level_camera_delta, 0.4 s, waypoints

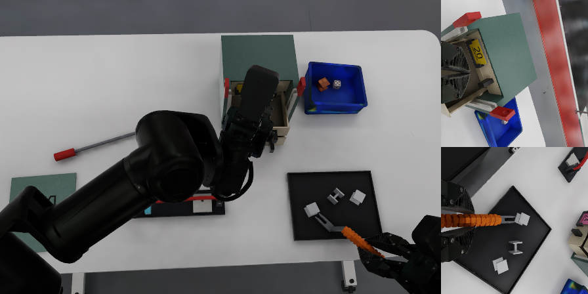R 314 790 119, -41 82 41, 71 0 71, 18. L 103 703 384, 27 63 73, 93 2 -37, 0. Camera 858, 3 92 38, 100 -4 0

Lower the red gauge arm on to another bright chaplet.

R478482523506500506482 L408534373523504502500
